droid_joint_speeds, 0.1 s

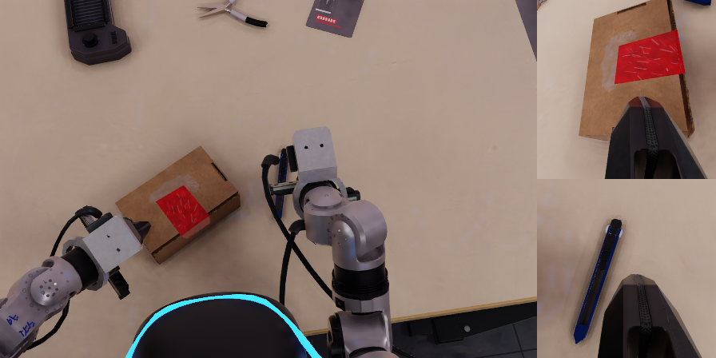R joints -43 -6 -12 -13 37 92 -34, 358 -124 52, 67 3 -74, 4 -100 0, 0. L joints -33 79 -42 -23 -42 12 -10, 296 110 84, 58 -61 -54, -81 -47 -35, 0. Camera 30 -26 815, 40 -5 -92, -13 -99 0

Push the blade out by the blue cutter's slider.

[-0.13, 0.07, -0.04, 0.23, -0.08, -0.04, -0.07, 1.00, 0.00, 0.00, 0.00, 0.00, 0.00, 0.00, 0.00, 1.00]
